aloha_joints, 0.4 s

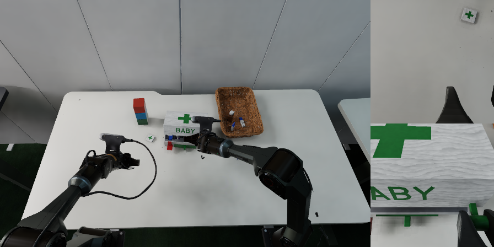R joints 47 116 -75 -46 40 82, 390 -57 111, 55 -5 -84, -10 -100 0, 18. L joints -9 71 -32 1 22 -2, 284 266 160, 52 -8 -85, -15 -99 0, 40. Camera -89 43 963, 55 -2 -84, -2 -100 1
[-0.156, 1.243, -0.550, 0.018, 0.383, -0.038, 0.40, 0.814, 2.021, -1.316, -0.800, 0.706, 1.425, 0.18]

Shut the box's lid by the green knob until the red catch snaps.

[-0.156, 1.243, -0.550, 0.018, 0.383, -0.038, 0.41, 0.818, 2.103, -1.266, -0.820, 0.642, 1.510, 0.03]
